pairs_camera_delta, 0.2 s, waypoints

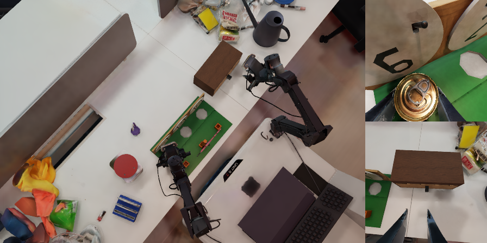R 294 -217 1368, -53 -17 83, 57 -80 20, 28. L -64 140 1475, -28 -54 79, 93 -35 9, 53. Camera 1498, 0 -24 -97

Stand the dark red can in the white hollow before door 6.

R: position x=+0 y=+0 z=+0 rotation rx=+0.0 ry=+0.0 rz=+0.1 grip=+1 | L: position x=+0 y=+2 z=+0 rotation rx=+0.0 ry=+0.0 rz=-0.7 grip=-41
